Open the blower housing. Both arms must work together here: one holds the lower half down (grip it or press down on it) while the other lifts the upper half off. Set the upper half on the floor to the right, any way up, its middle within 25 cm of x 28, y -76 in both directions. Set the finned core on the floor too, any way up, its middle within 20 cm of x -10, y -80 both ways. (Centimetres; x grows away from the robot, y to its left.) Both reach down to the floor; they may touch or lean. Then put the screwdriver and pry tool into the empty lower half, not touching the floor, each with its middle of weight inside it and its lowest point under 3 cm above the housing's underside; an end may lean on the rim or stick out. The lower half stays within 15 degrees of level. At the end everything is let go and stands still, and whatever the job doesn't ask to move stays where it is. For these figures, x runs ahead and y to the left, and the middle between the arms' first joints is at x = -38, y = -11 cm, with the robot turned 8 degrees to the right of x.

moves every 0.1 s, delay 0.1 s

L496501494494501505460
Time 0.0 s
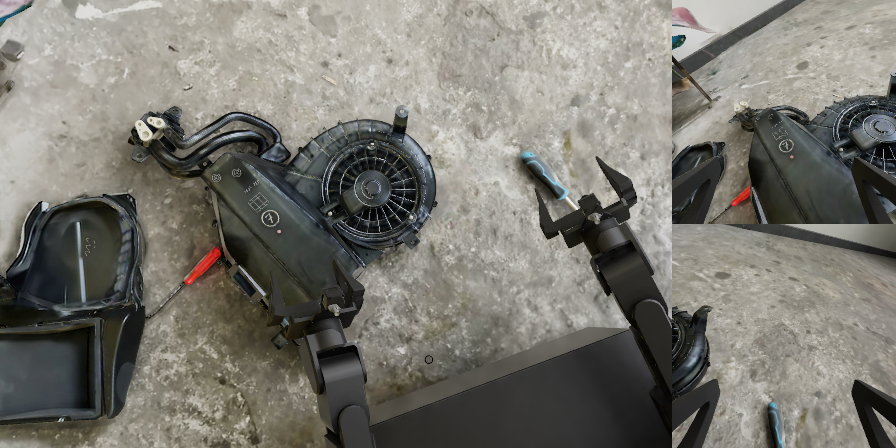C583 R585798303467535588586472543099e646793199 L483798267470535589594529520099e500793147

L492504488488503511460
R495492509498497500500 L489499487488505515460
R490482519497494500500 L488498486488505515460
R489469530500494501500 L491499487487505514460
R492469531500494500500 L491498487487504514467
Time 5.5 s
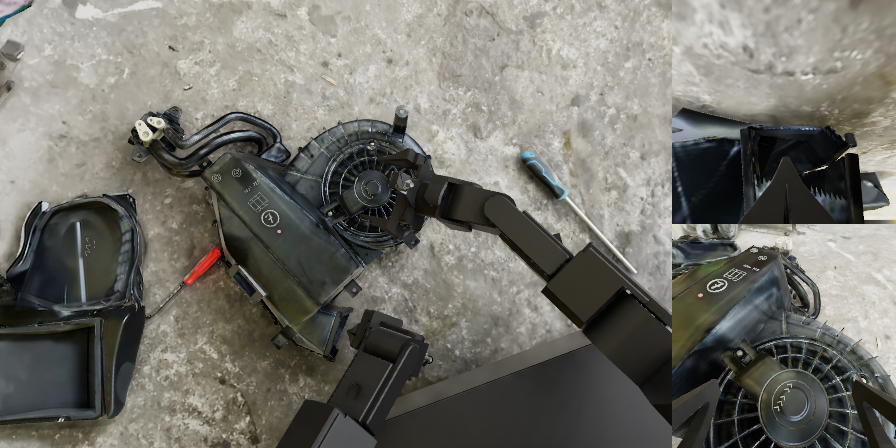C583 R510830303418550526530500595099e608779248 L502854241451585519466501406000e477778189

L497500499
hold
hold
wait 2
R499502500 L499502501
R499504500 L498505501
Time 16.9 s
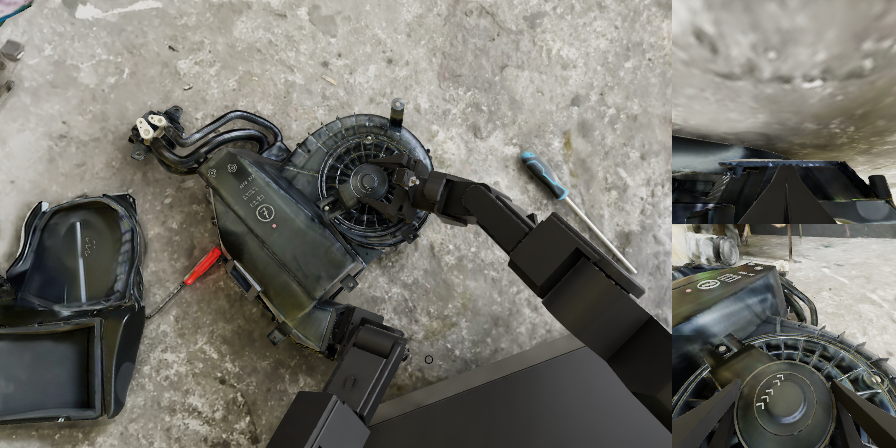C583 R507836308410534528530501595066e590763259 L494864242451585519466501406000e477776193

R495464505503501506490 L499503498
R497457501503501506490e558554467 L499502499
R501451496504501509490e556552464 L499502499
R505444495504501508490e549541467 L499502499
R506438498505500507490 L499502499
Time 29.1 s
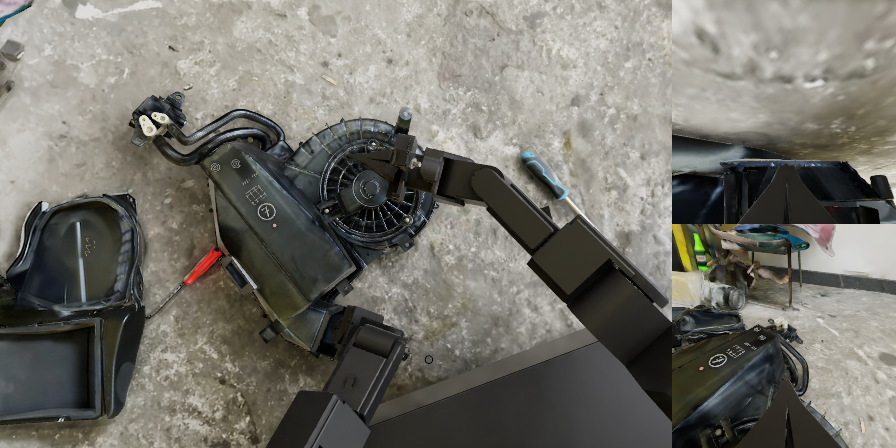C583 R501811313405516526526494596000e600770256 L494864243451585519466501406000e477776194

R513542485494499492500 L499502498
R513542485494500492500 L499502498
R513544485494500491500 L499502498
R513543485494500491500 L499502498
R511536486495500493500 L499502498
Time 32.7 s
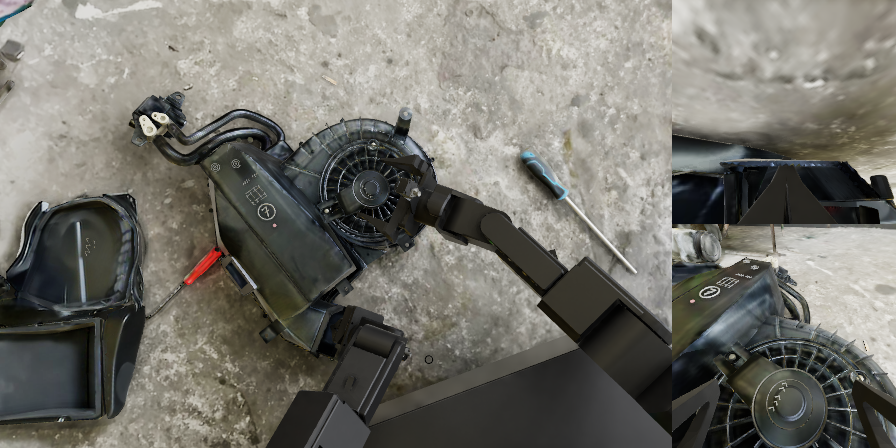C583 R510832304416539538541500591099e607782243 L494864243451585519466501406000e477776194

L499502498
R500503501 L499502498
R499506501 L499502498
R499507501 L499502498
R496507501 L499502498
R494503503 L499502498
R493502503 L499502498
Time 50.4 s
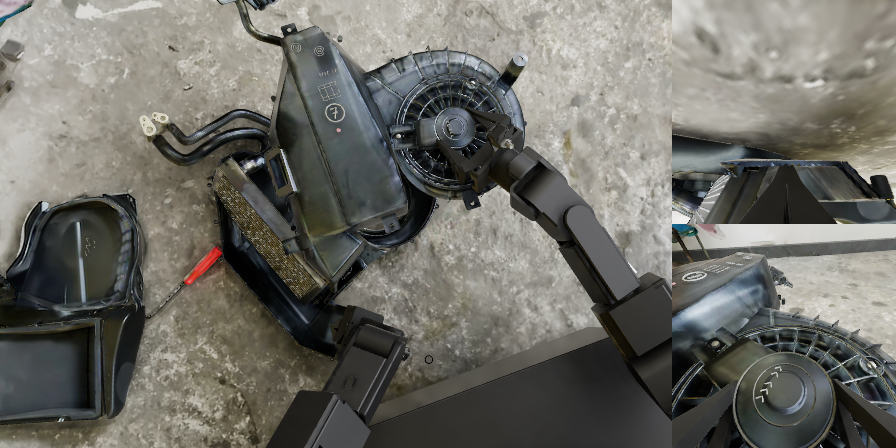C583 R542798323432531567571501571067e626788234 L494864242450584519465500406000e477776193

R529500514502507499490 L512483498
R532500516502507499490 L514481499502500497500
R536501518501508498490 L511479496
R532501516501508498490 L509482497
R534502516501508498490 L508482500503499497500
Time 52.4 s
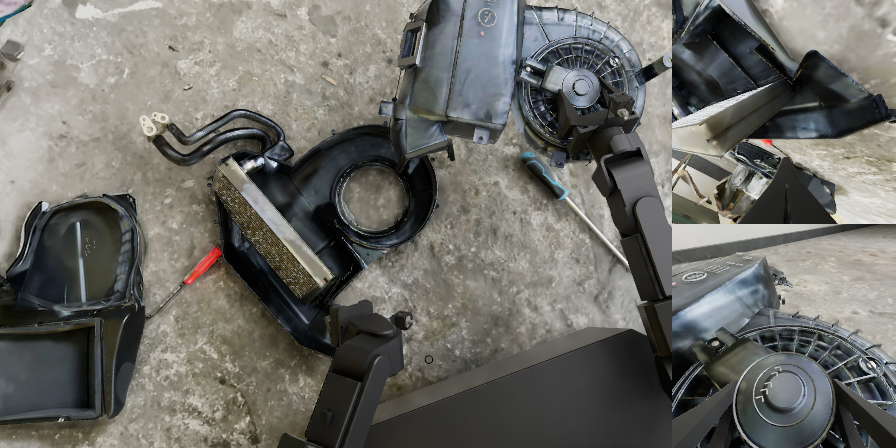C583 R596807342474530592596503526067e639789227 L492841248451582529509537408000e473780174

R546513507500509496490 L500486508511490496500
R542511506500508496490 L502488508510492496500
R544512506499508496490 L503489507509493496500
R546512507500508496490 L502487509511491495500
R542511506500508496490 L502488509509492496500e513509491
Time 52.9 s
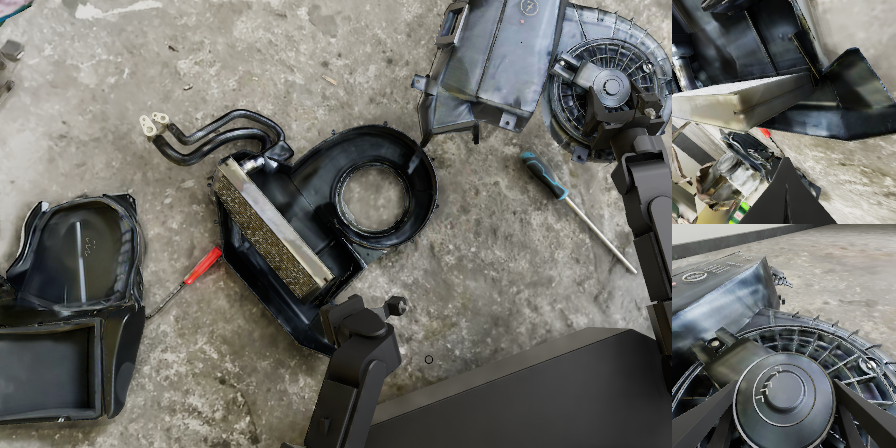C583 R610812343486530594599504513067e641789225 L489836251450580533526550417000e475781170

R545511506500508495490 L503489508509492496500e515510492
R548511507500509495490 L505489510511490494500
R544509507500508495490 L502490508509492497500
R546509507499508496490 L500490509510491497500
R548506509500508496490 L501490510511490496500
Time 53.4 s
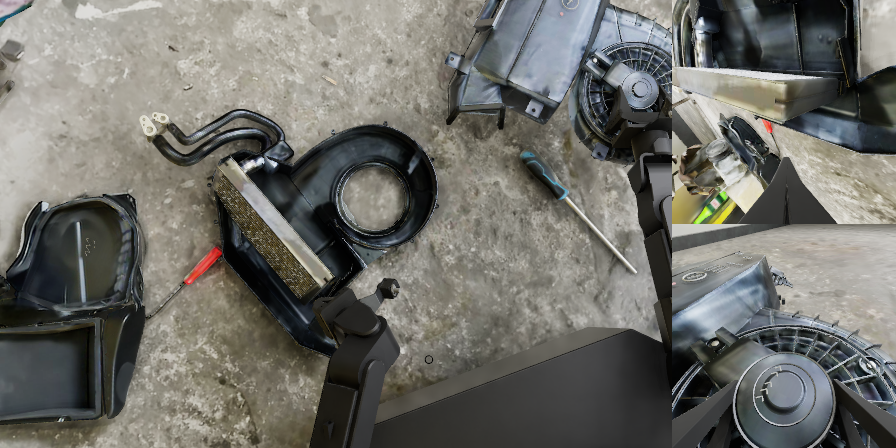C583 R625819344499532595600504499067e643789225 L487833255448577537541560431000e479784167

R544501510501508495490 L502493507508492496500
R547500512501509495490 L501493507508491496540
R548498514502509496490 L499493509510489496540e519510497
R543496515502507496490 L501495507508491496540e518509497
R543500513501507495490 L501498507507489494540
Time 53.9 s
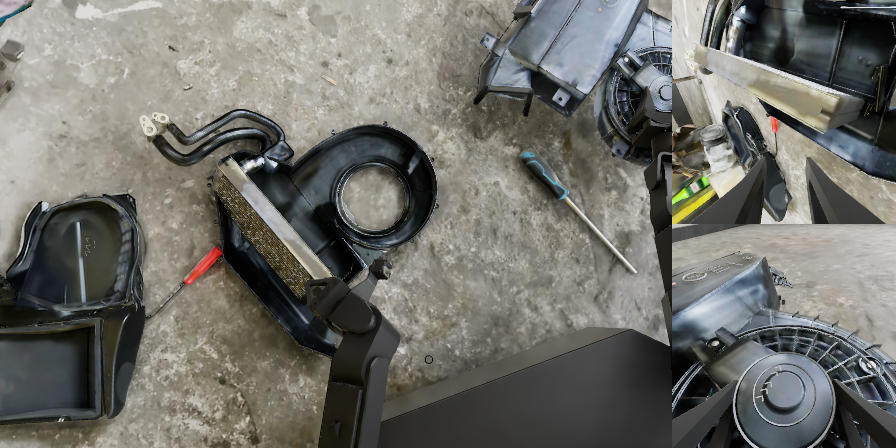C583 R639825345512533594599504486067e644788227 L486828260446574541554568450036e485787167

R543505511501508495490 L496498509508486494532
R536511509500506496490 L495499512509484493517
R529515507499502496490 L496499514509484494505
R522517506499500495490 L496499514509484494500
R519517505500500495490 L496498517510485494500
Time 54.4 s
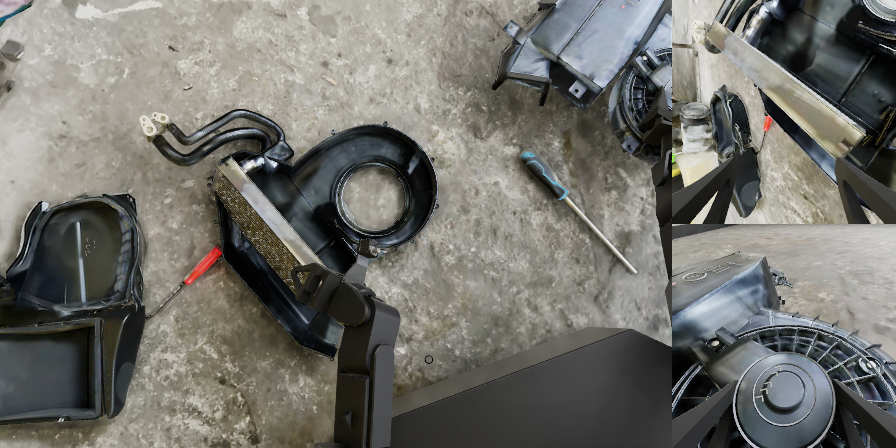C583 R648833346519532593598504478067e644785232 L484828265444573538571567477074e493791169

R517515505500500495490 L494496520510485494500
R516515505499500495490 L494498519510484494500
R517511502499500495490 L495499520510484494500e525503522
R516509499499500496490 L497501519509484493500
R516506496500499495490 L497502519509484493500
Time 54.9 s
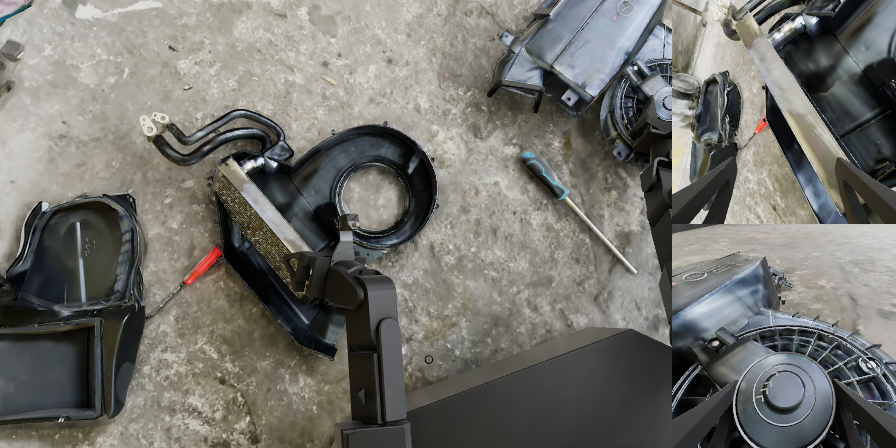C583 R648843345520532593597504477067e642783238 L481827272441572537578562506074e503793176

R514505496499499496490 L496501520509485493500
R513508493499499496490 L496501519509485493500
R512513489498499496490 L497502518509484493500
R512514490497499496519 L499502519509484493500e507492528
R512514490496499496519 L500503520509485492500e503490529
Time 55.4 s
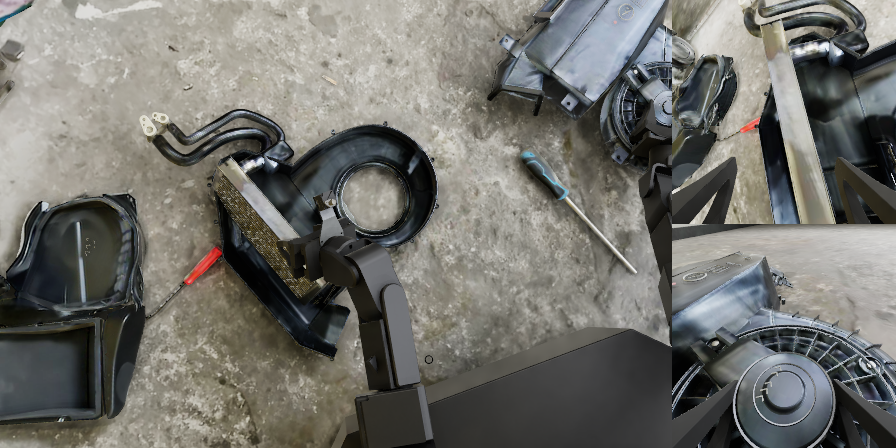C583 R648844344521527594597504478067e642783238 L478827282438572532577547543074e512792189

R512514490494499497517 L497505517507489495500
R515521483491500496500 L502509515507490494500
R517517478490500495500 L501515505503494495500
R516515475490499496500 L499518499499498497500e493497505
R514514474492499496500 L497516496e489498501
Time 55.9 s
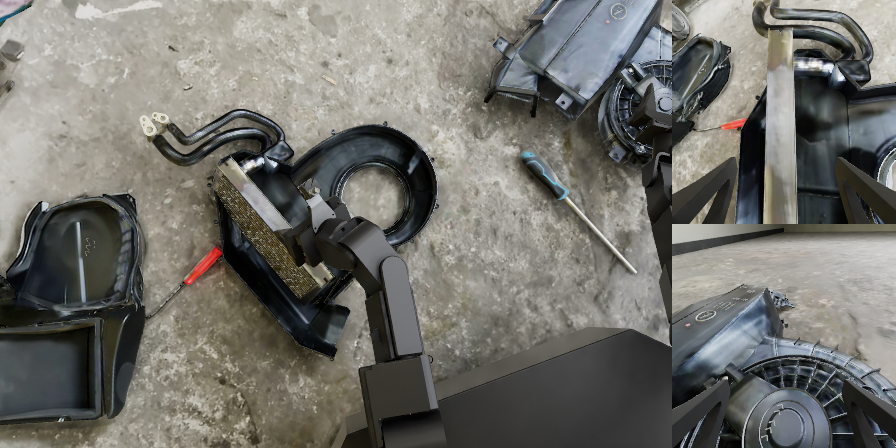C583 R647836348520523595597505478084e642783237 L477831288439573530571535561074e514788198

R513520477491500496500 L494506500
R512521479491499496500 L494499501
R511525478490499496500 L495495503
R513528476490500496500 L496496503
R512529476489500496500 L496496503
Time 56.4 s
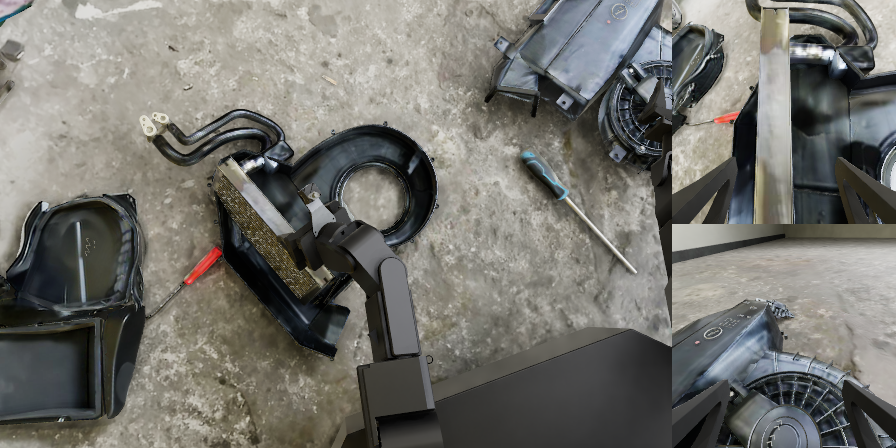C583 R648828348520521596597505478084e644785232 L477835287439574529572536560074e512788198

R511529477489500496500 L496496503e487497502
R510528478490499496500 L497497502e486497502
R510530477490499496500 L495497501
R511533477489500496500
R512536477489500496500 L502501499
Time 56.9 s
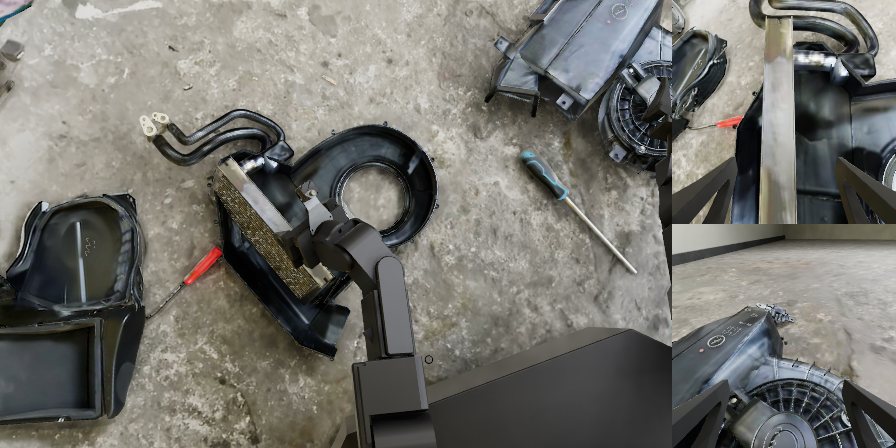C583 R648824347520521596597505478084e645786229 L476833287438573530571536560074e509787199

R510538478489500496500 L502501499
R511539478489500496500 L502501500
R510539478489499497500
R510540478489499497500
R510533482491500497500
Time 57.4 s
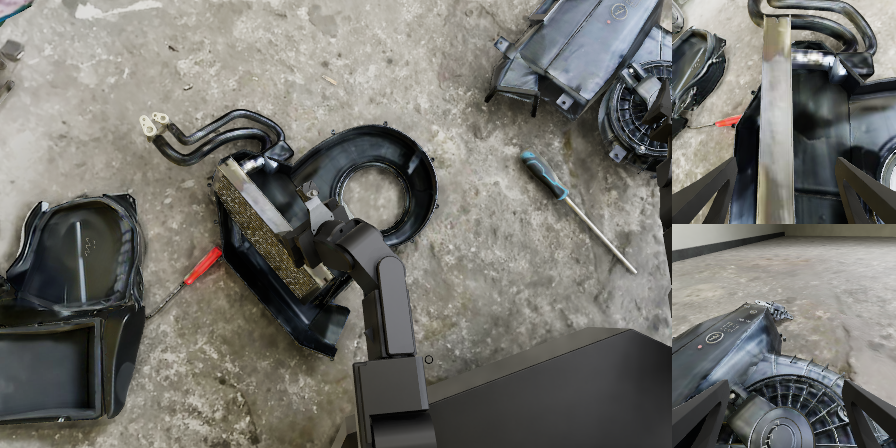C583 R649826345520524595597505478084e645787228 L477833288439573530571536560074e509787199

R506520490494500497500
R502506497
hold
hold
R502500500
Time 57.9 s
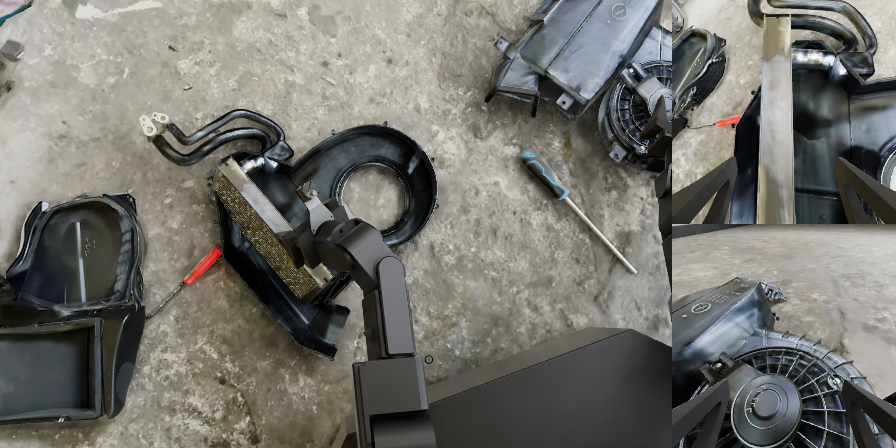C583 R650833342521529593597501478084e646787227 L476833287439573530571535560074e509787199

R503500500
R502500500
hold
hold
hold
R485498500496497501460 L497504500500500500485
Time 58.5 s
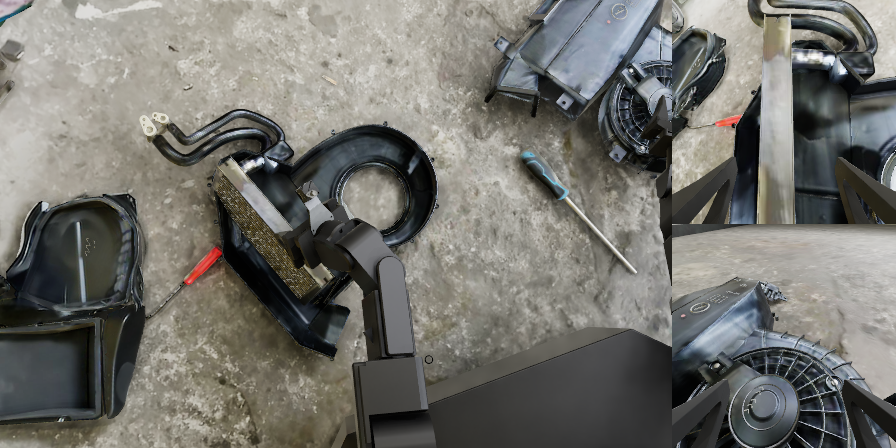C583 R651833342521530593598501478084e646787227 L476833287439573530571535560074e509787199

R470495502491493501460 L494509500500500499485
R459485505493491501462 L492512499500500499493
R471483507499494501482 L493508498
R469485506498495501500 L493509497
R461491504493493501500 L492510499e492496505
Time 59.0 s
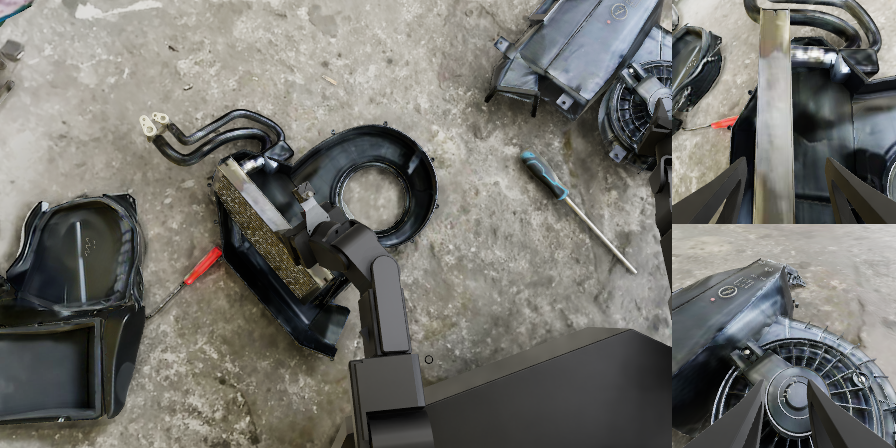C583 R642833342513543589599497487031e646787227 L475837288439573531572535560059e508786199

R450484507494491503500 L490512498e491495507
R463485508498494503500 L491506498
R463480511499494503500 L496508499
R459483508494493502500 L497510501
R451479510494491503500 L495513500499499499500
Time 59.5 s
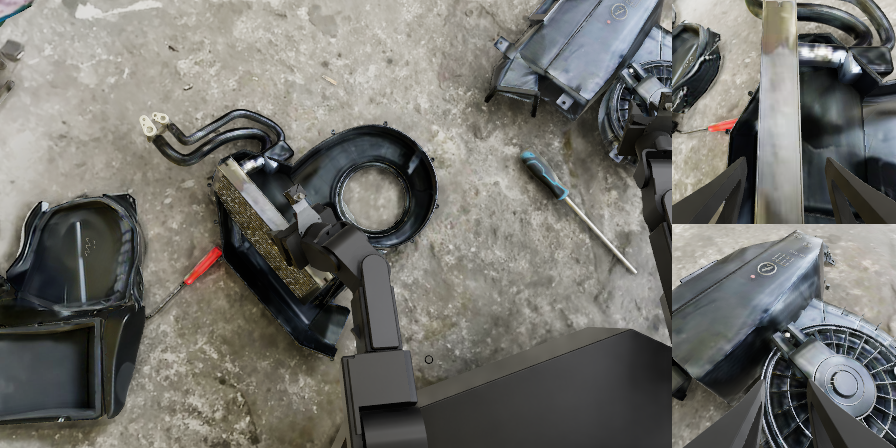C583 R629832341505557582600496498031e644787229 L471841288439573531572535560059e505785201

R448478509494490504500 L496513498499498499490
R449480506494490503500 L498512496499499499490
R452483503494491503500 L501512496499499498495
R451485500494491503500 L502509497500499498460
R450485498495490503500 L503505499500499498460
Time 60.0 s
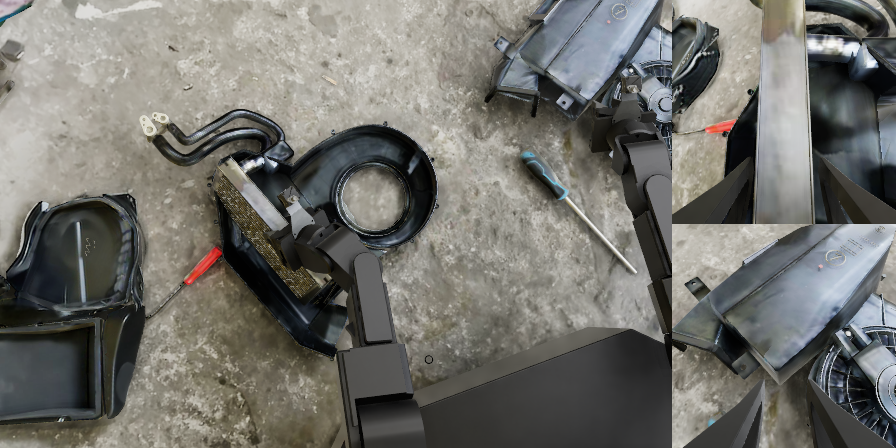C583 R611830340492571570599497513031e641785234 L468846287438573529571536561042e504784203

R452485497496490503500 L504501501500500499465e497498502
R453487495499488502500 L504501502500500499469e496498502
R453488493501486502500 L505501503500501499469
R455490490501486502500 L505501502500501499469
R456492487501487502500 L505501501
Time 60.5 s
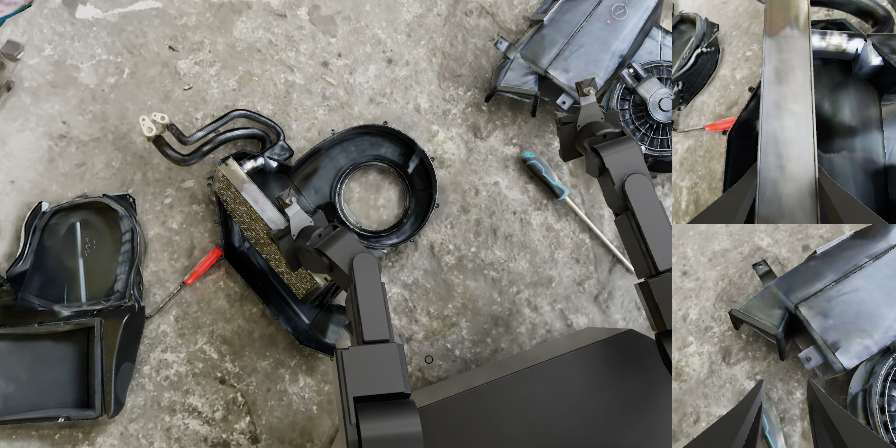C583 R595829336481576562595498531031e637785236 L468846287438573529571536561031e503783204

R456494483501487502500 L505501502
R456496480500486502500 L505501502
R458500476500486501500 L505500502
R460502474500487501500 L504498503
R459501473499487502500 L504496504
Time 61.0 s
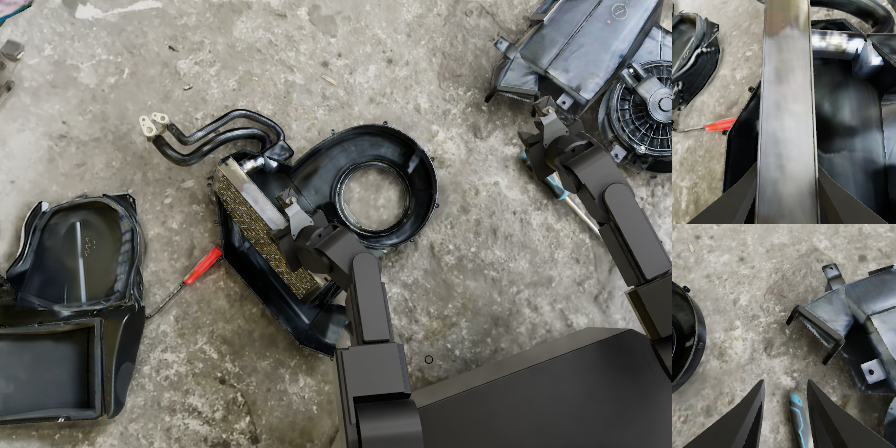C583 R577829327468577555584497554031e636785236 L468846287438573528571536561031e503783204

R469498483500491502500 L504496504
R470497484500491502500 L503496504
R467499480500488502500 L503495505e496497502
R461500475499487501500 L503493506e495497503
R470498482499492502500 L503493506
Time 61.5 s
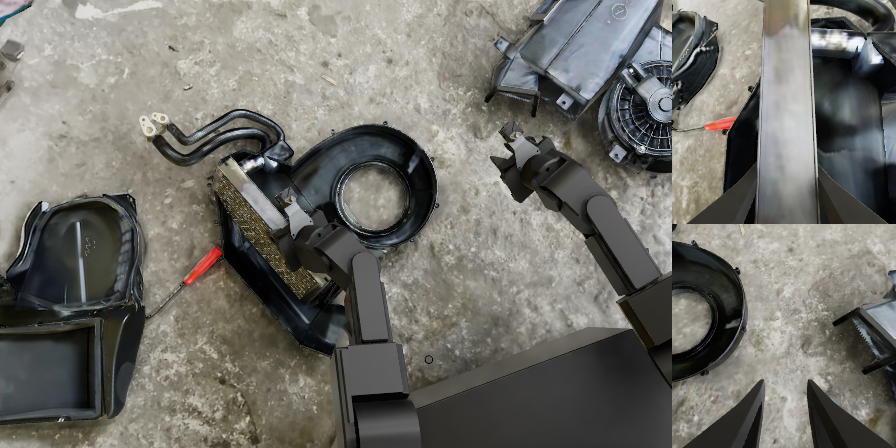C583 R565832318459579546572497569031e634786235 L468846286439574528571536561031e502783204

R468497482500491502500 L503493506
R466498479500488502500 L503493506
R460500475500486501500 L502493507
R469497484500492502500 L502493507
R469497484500492502500 L502493506
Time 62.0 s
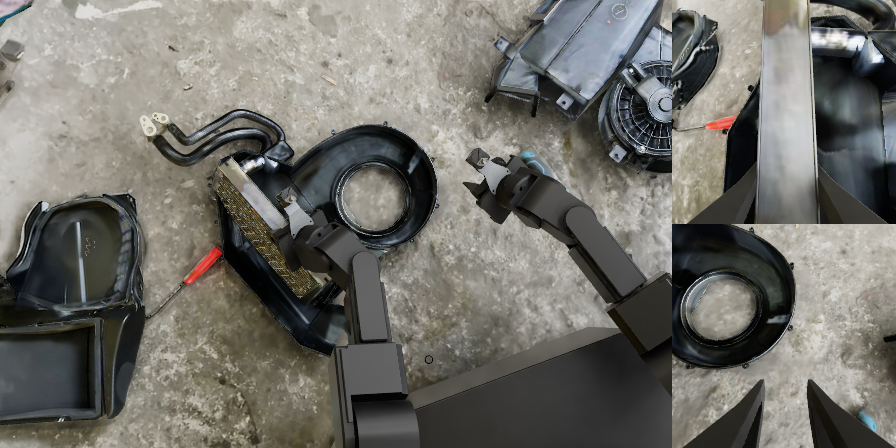C583 R553834307453580537559497581031e631786236 L468846286439574527571536561031e501782204

R467498482500489501500 L503493506
R461500478499486501500 L502493506
R468495488500491502500 L502494506
R469493490500492502500 L502495506
R467496485500489501500 L501495505
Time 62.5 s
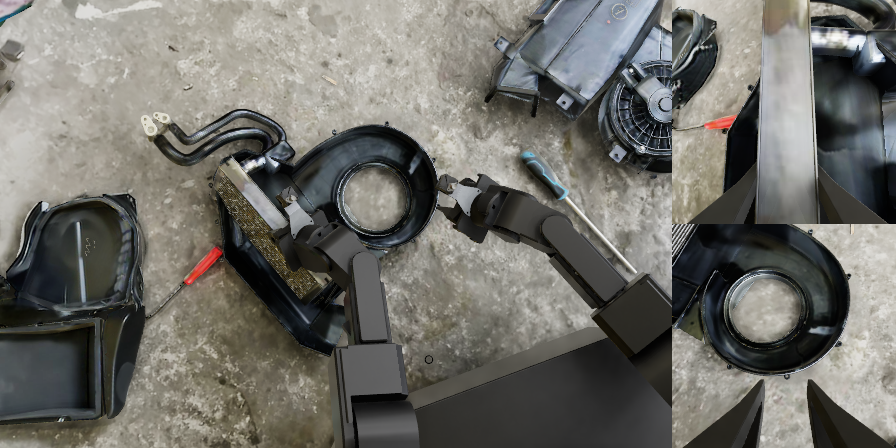C583 R542837298448581527544499590031e627786237 L468846286439575527571536560031e501782204

R459497480500487501500 L500495504
R467494487500492502500 L500495504
R469494488500492502500 L500495504
R468496485500489501500 L499496504e495496503
R461497480500487501500 L499496504e495496503
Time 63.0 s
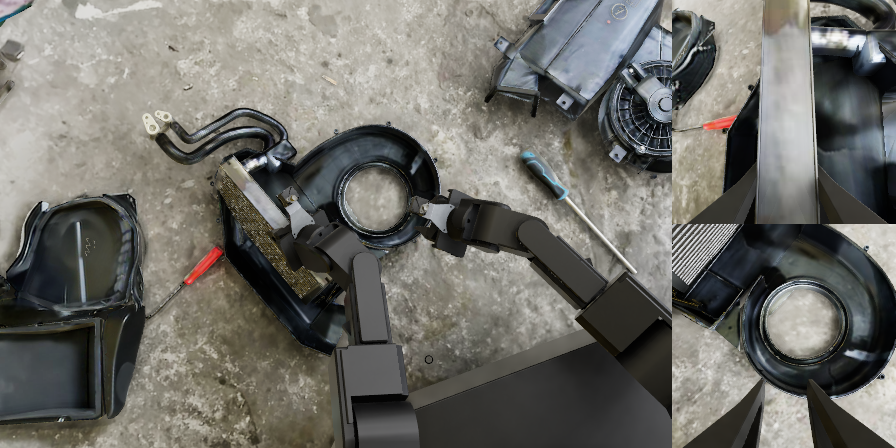C583 R532838290446582517530499595031e622786239 L469846287440575528572535560031e501782204

R467493487500491502500 L498495504
R470499489500492501500 L497496501
R471505489500490501500 L498497500
R474504489499492501500 L498497499
R478506494500497501500 L499498497
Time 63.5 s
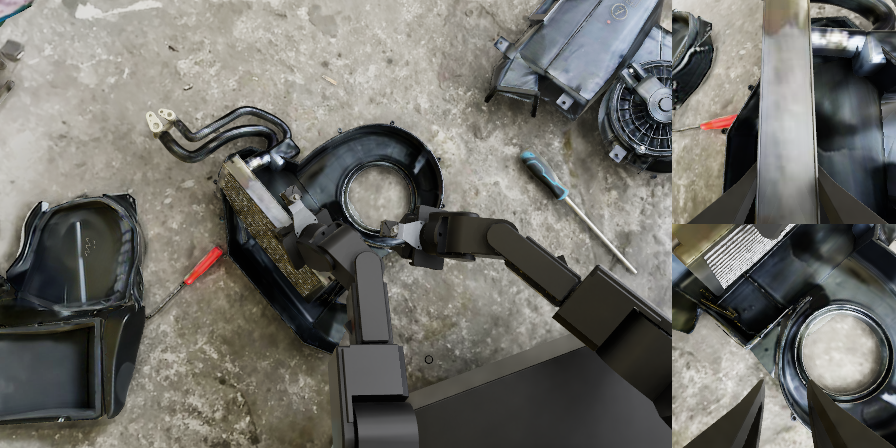C583 R520843281445583506511500599031e613783243 L470846287440575529572535560031e501782204

R485510500 L499499497
R488512500 L499500496
R488503501 L498500496
R487499501 L498500496
R486499503 L498500496
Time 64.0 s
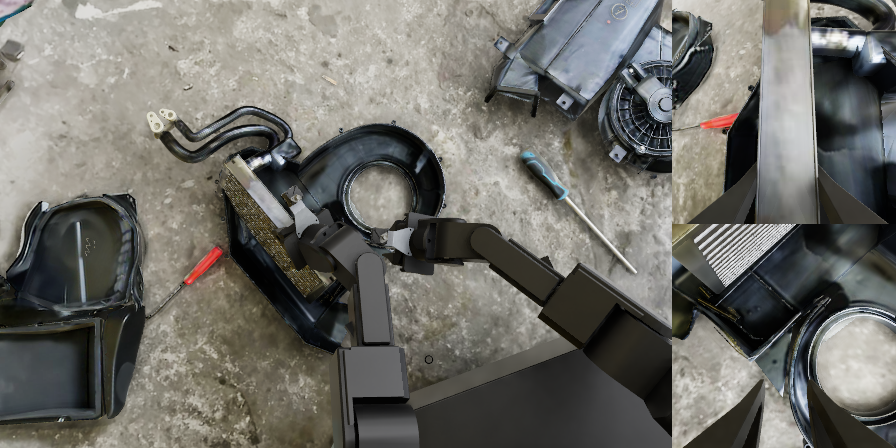C583 R518850280445583505510501600031e608781244 L471845287441575529572534560031e501783204

R487500502 L497500497
R488499502 L497501497
R487498502 L497501497
R487498502 L496501496
R486498502 L497502496e493498500
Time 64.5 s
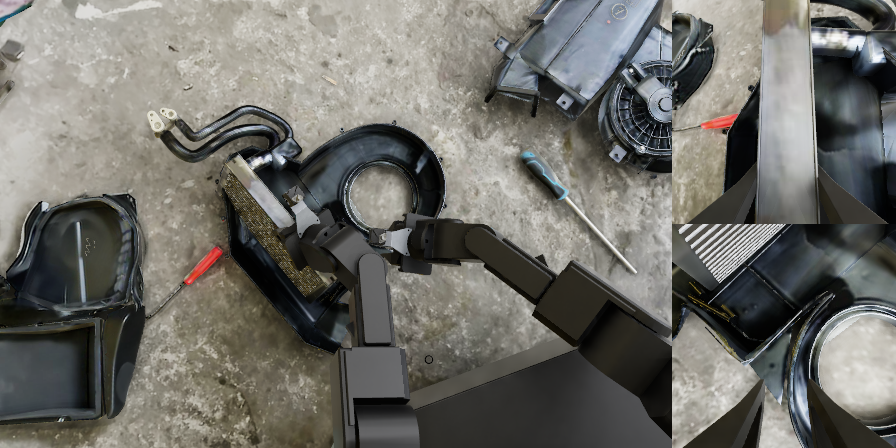C583 R517854280445583505510501600031e605780245 L471845287440574529572534560031e501783203

R487496502 L497502497e494497501
R488493502 L498499500
R488491502e494494506 L500498503
R487490503e494494506
R490490504
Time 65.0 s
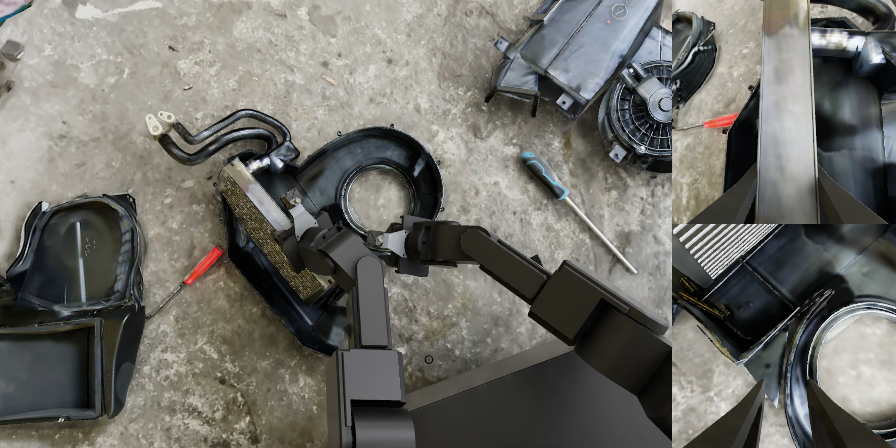C583 R516856279445583505510501599031e603779246 L470845286440574529572535560031e499782203

R492491506
R492492503
R493494501 L501499502
R494496500
R495497499
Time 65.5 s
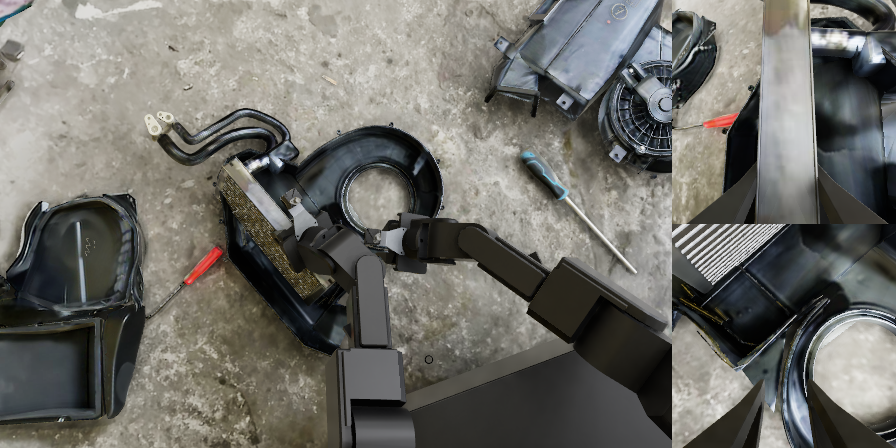C583 R515854280445583505509500600031e603778247 L470845286440574529572535560031e499782203

R497498500
hold
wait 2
R503504500
R507507500500499500500
R507513501
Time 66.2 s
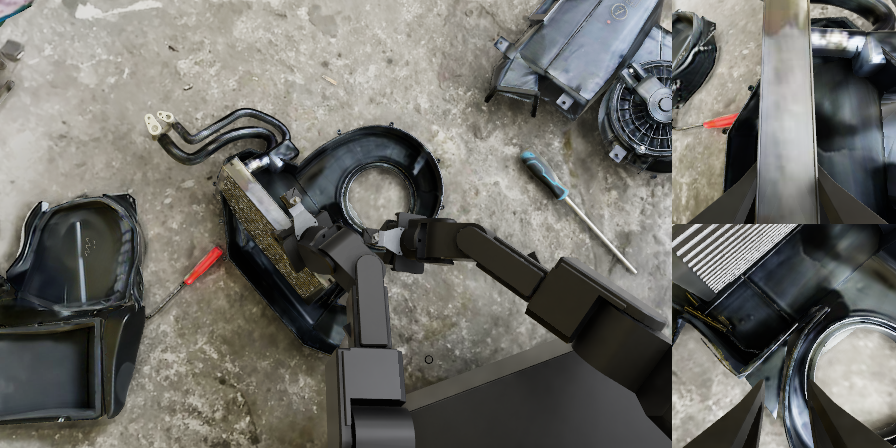C583 R514853280443582505509500600031e601778247 L470845286440574529572535560031e499782203

R505518502
R503520501
R500519497
R502516497
R506513498
